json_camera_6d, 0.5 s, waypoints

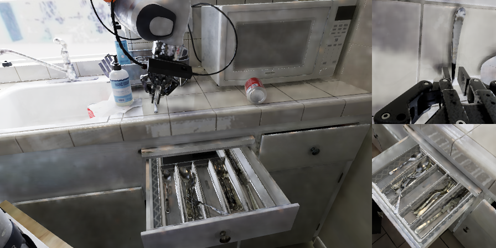R -112 -88 748, -26 78 57, -95 -10 -30, 18. Camera 311, -4 -86 -50
{"arm": {"position": [-0.112, -0.088, 0.748], "rotation": [0.175, 0.615, -0.769, -0.949, -0.101, -0.297], "gripper": 0.018}}

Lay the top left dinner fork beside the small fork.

{"arm": {"position": [-0.110, -0.121, 0.699], "rotation": [0.175, 0.615, -0.769, -0.949, -0.101, -0.297], "gripper": 0.018}}
